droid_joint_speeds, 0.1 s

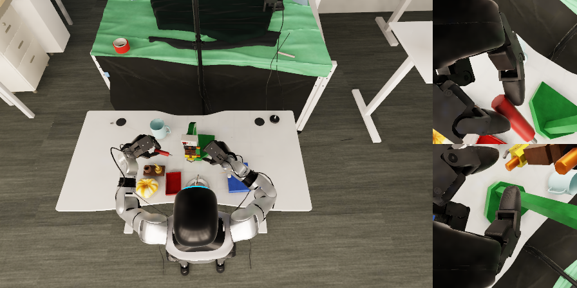R joints -45 -43 38 -15 53 53 -33, 337 -18 215, 5 84 -55, 100 -7 0, 31, tips 3 63 131, 1 102 126, -44 44 62. L joints -36 47 -8 13 5 27 -37, 358 183 227, -7 -63 -77, -100 7 4, 17, tips 17 -70 128, 16 -91 131, -33 -36 59. Camera -162 -46 1157, 50 -2 -86, -5 -100 0

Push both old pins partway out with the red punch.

[-0.01, -0.01, -0.01, 0.00, 0.01, 0.01, 0.02, 0.63, 0.000, 0.000, 0.000, 0.000, 0.000, 0.000, 0.000, 0.000, 0.000, 0.01, 0.13, -0.31, -0.04, 0.40, -0.04, 0.15, 1.00, 0.000, 0.000, 0.000, 0.000, 0.000, 0.000, 0.000, 0.000, 0.000]
